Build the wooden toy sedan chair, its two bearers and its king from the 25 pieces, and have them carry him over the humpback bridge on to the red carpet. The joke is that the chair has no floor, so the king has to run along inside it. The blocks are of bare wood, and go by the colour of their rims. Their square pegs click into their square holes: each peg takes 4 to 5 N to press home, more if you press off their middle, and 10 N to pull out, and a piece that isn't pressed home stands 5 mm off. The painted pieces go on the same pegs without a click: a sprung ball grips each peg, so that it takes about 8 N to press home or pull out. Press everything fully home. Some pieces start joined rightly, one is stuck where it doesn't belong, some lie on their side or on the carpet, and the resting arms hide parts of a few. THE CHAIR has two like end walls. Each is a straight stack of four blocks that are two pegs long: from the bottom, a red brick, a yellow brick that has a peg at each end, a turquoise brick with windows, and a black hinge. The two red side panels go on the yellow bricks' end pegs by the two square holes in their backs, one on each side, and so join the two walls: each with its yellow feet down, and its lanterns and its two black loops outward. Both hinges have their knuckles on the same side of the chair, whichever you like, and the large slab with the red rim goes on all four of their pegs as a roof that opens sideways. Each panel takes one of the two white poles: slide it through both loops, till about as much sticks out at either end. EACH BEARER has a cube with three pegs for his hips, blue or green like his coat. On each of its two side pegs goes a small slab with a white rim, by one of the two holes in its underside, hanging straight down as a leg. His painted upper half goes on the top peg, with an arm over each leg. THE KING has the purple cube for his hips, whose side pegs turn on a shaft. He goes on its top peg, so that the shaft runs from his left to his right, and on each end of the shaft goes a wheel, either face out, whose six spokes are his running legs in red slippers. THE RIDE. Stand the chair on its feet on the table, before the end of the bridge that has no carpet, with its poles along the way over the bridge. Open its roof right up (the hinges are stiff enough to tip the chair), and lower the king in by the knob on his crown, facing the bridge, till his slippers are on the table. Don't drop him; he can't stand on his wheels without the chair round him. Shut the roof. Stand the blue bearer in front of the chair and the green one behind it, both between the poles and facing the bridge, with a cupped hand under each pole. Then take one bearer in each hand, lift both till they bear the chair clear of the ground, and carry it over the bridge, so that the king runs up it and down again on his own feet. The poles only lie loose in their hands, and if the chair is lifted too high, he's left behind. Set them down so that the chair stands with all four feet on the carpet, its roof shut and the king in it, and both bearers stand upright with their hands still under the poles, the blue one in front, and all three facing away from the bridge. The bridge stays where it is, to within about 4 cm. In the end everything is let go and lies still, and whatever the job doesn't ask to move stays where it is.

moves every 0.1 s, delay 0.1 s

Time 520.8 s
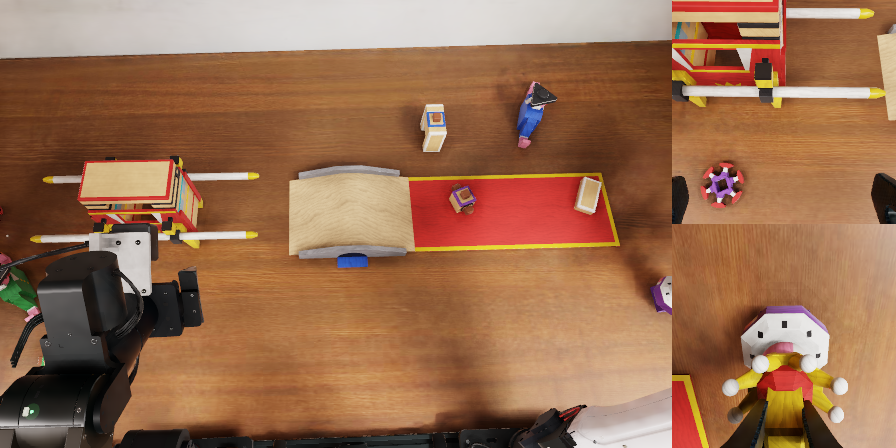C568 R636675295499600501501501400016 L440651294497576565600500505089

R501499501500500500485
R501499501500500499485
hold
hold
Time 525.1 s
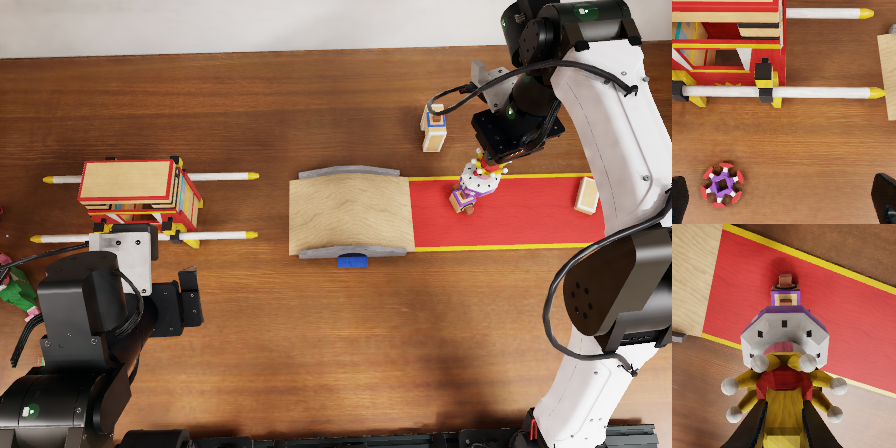C568 R557655339498600500593502536016 L440651294497576565600500505089

R500502499
R500502499
R500502499
R500502499
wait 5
R498501503500499500490
R496501507501498500490
R496504507
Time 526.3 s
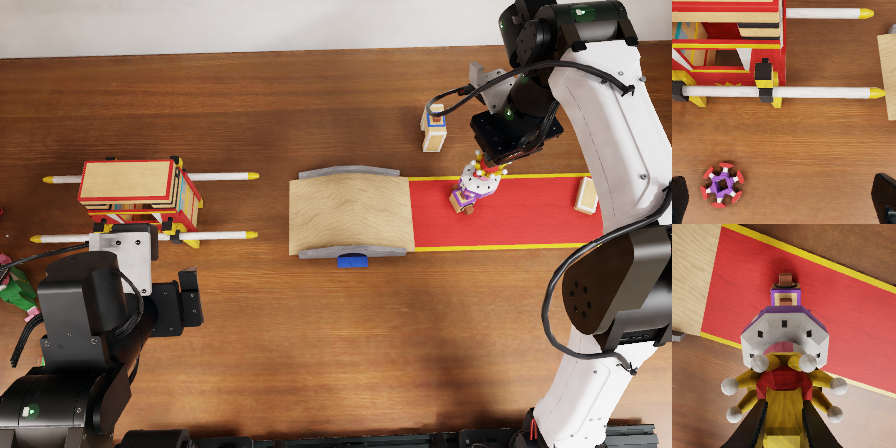C568 R557656339498600499593502537016 L440651294497576565600500505089

R498504507
R499500507503499500490
R500502503
R500504502
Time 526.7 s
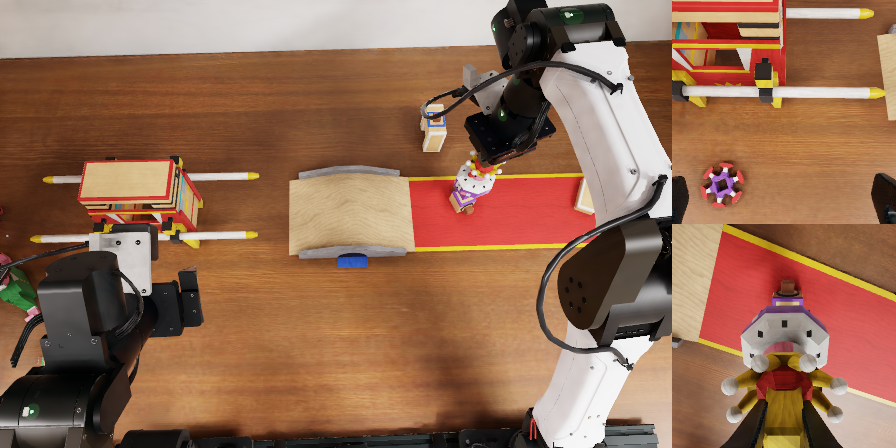C568 R556658340498600499592502538016 L440651294497576565600500505089

R500506502
R500505501
R500503501
R500501501
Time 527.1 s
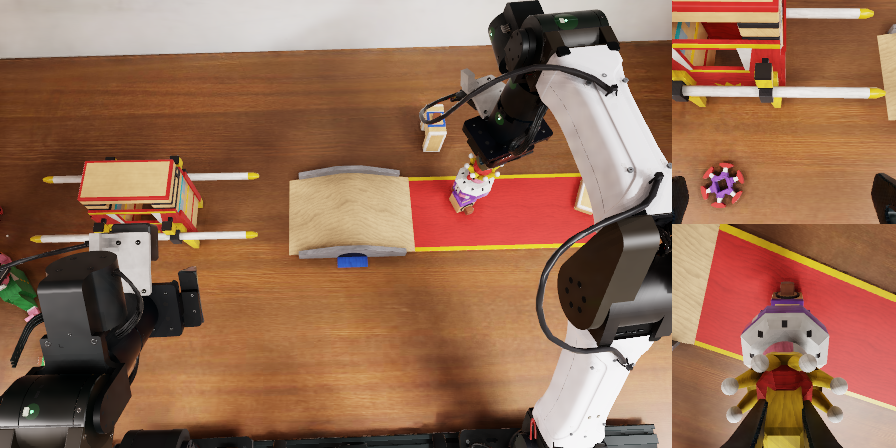C568 R556661340499600498592502539016 L440651294497576565600500505089

R500500502
R500499502
R500497502
R500496502
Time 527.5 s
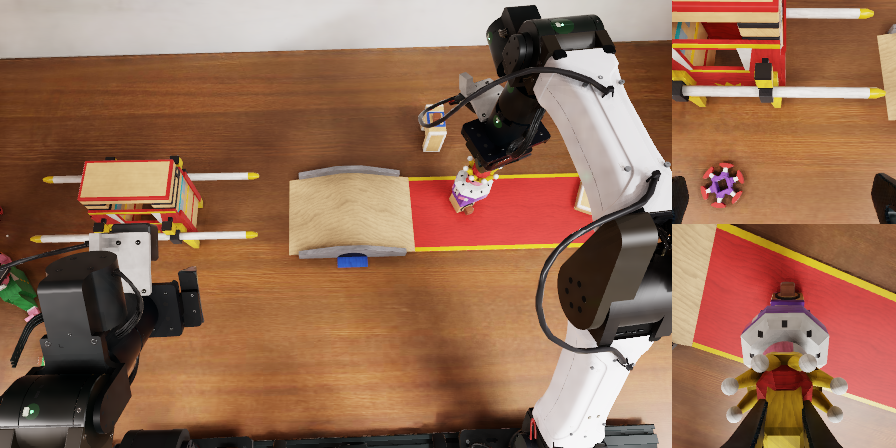C568 R556662340499600498592502539016 L440651294497576565600500505089

R500496502
R500495502
R500495502
R500495502
R500495502
R500495502
R500495502
R500495502
R500495502
R500495502
R500496501
R500496501
R500496501
R500496500
